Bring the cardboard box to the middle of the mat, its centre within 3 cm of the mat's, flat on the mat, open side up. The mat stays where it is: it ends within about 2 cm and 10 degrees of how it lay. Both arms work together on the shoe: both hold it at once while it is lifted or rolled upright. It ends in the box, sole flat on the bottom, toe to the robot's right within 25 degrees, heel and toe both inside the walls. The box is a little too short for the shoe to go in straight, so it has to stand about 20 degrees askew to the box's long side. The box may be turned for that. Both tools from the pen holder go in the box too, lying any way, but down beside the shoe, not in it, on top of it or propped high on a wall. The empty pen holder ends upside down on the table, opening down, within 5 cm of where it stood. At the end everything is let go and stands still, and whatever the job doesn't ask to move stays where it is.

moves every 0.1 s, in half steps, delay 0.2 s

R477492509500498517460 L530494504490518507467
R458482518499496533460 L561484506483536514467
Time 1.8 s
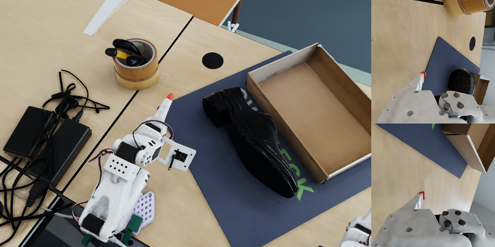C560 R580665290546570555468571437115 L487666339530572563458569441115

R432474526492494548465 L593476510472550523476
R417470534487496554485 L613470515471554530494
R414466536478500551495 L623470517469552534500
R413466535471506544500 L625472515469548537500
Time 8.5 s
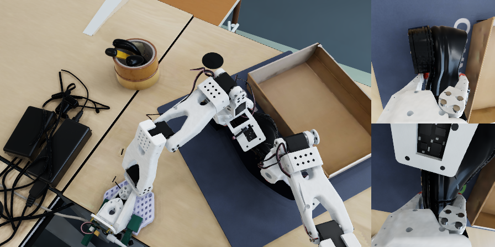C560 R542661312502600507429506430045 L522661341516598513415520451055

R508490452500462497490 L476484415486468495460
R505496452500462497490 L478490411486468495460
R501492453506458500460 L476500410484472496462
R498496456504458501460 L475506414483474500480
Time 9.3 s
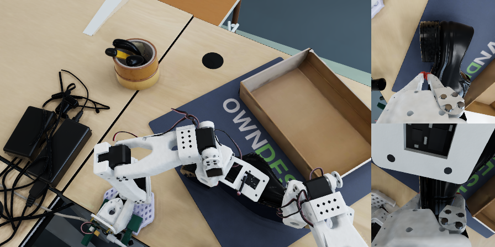C560 R545660293503600504468505405044 L514658308518598502449511415000

R497530489489484497490 L493528487499500518500
R497526492491488497490 L497524494500502517500
R497522492491490497490 L497520497500504514500
R498518490491490497490 L499514499502504510500
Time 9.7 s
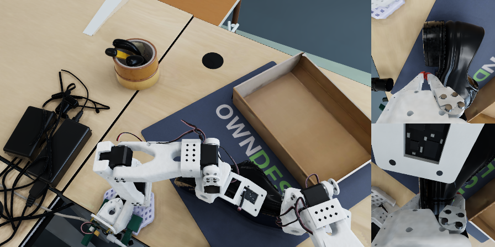C560 R545663292503600503475503403044 L512662303509600500453505412000

R498516490491490497490 L499512499500504508500
R497516492491490497490 L499512499500504508500
R498516490491490497490 L499512499500502508500
R498516490491490497490 L499512499500502508500
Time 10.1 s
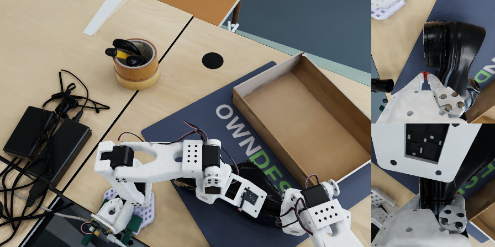C560 R545663292503600503475504403044 L512663303508600500453504412000

R498516490490490496490 L499512499500504508500
R498516490490490496490 L499512499500504508500
R497516492490490496490 L499512499500504508500
R497514492491490497490 L499512499500502508500
R498514490491490497490 L499512499500502508500
R498516490490490496490 L499512499500504508500
R498516490490490496490 L499512499500504508500
R497516492490490496490 L499512499500504508500
R497514492491490497490 L499498496500504506500
R498516490490490496490 L499484496500504503500
R498516490490490496490 L501460499500506480500
R498516490490490496490 L506440500498506456500
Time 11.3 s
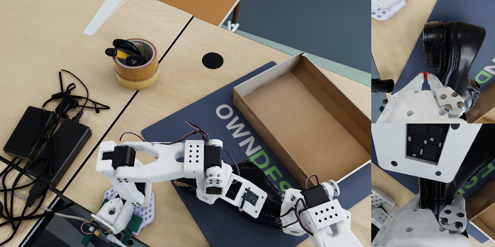C560 R545663292503600504475504403044 L512662303505600501452503412000

R498516490490492496490 L517446525504506453500
R498514490490492496490 L528460552512506459500
R498516490490492496490 L542480583522510474500
R498516490490492496490 L551492603530516490500
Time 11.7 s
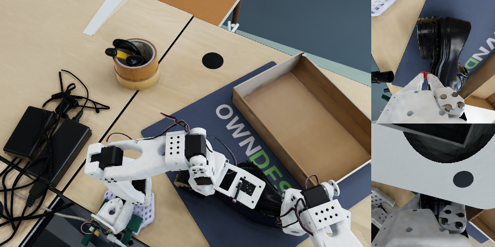C560 R545663292503600504475504403044 L513654306527596502452515413000

R498516490490492496490 L552504610533522501500
R498516490490492496490 L554504611533530504500
R498516490490492496490 L551510605530532507500
R498516490490492496490 L549512601530536507500
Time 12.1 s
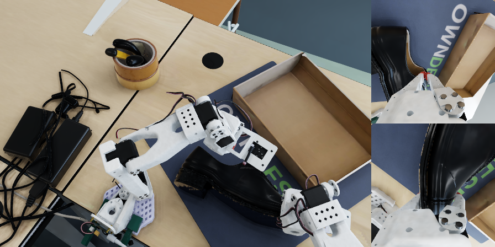C560 R545663292503600504475504403044 L524652328537591517443537426000

R498516490490492496490 L539514580526530505500
R498516490490492496490 L529514559520524505500
R498516490490492496490 L515506531510514504500
R498516490490492496490 L503500508
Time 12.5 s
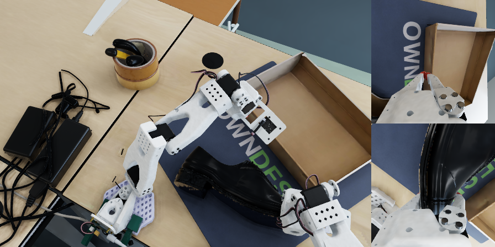C560 R545663292503600504475504403044 L533655346538588527428547449000

R498516490490492496490
R498516490490492496490
R498514490490492496490
R498516490490492496490
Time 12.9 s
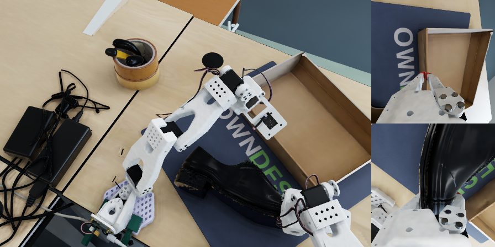C560 R545663292503600504475504403044 L535655349539588528426548452000

R498516490490492496490
R498514490490492496490
R498516490490492496490
R498516490490492496490
